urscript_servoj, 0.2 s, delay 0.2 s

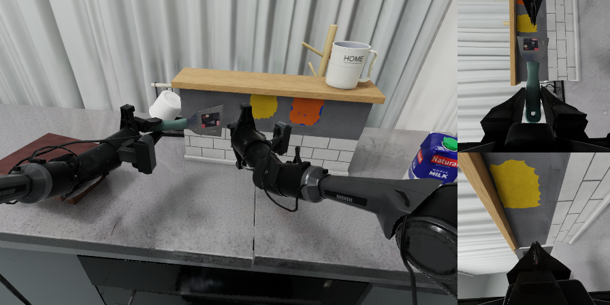R joints 41 107 -75 41 -30 59, 456 43 189, 90 44 -4, -4 0 -100, 0. L joints 2 80 -41 49 -44 48, 410 225 195, 91 -40 -4, -3 3 -100, 27. Camera -103 -1 503, 81 8 -58, 11 -99 2
servoj([0.7153, 1.8760, -1.3172, 0.7073, -0.5192, 1.0257]) # right
rq_move(255) # right
servoj([0.0410, 1.4007, -0.7077, 0.8536, -0.7704, 0.8388]) # left
rq_move(187) # left

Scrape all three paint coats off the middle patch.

servoj([0.7168, 1.8630, -1.3074, 0.7059, -0.5220, 1.0298]) # right
servoj([0.0879, 1.4180, -0.6844, 0.8450, -0.7455, 0.8303]) # left
rq_move(255) # left
